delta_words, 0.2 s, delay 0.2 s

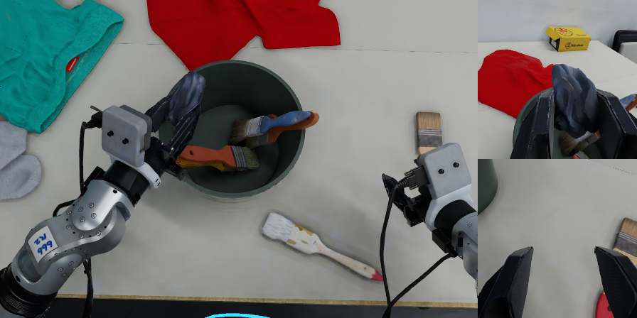R 244 738 214, -32 62 72, 92 0 40, 49. L -54 629 263, 52 12 85, 85 -21 -49, 30. Camera 842, 2 95 30, 100 -2 0

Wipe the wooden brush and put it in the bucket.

R right 42 down 24 near 14 tipaway 4 cw 13 open 1 L right 0 close 30
